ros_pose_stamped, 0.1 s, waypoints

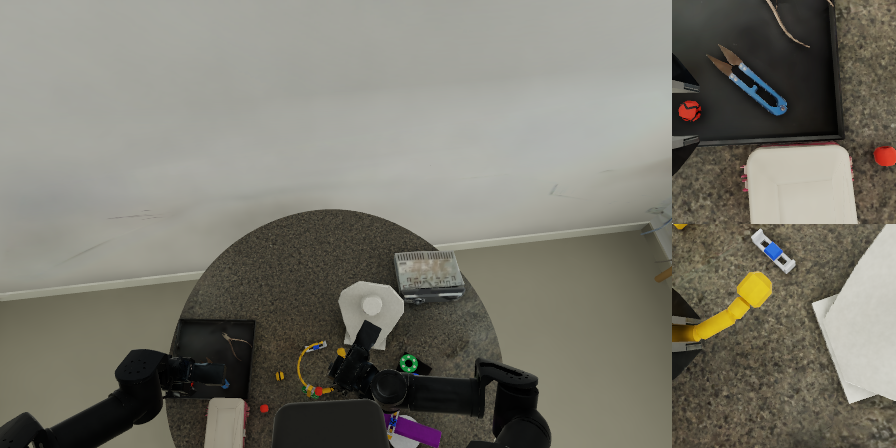R 291 -42 104, 9 9 -99, -51 -85 -12, 12. L 300 352 93, 3 -6 -100, -99 11 -4, 33. Camera 48 -6 1388, 48 -3 -88, -4 -100 1
right_pose: {position: {x: 0.2908, y: -0.0417, z: 0.1035}, orientation: {x: -0.962, y: 0.268, z: -0.030, w: 0.053}}
right_gripper: {position: 0.0124}
left_pose: {position: {x: 0.3002, y: 0.3523, z: 0.0934}, orientation: {x: 0.665, y: -0.746, z: 0.031, w: 0.008}}
left_gripper: {position: 0.0332}

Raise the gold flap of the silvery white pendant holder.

right_pose: {position: {x: 0.2827, y: -0.0398, z: 0.1041}, orientation: {x: -0.948, y: 0.312, z: -0.028, w: 0.051}}
right_gripper: {position: 0.0000}
left_pose: {position: {x: 0.2967, y: 0.3314, z: 0.1124}, orientation: {x: 0.667, y: -0.744, z: 0.037, w: 0.007}}
left_gripper: {position: 0.0338}
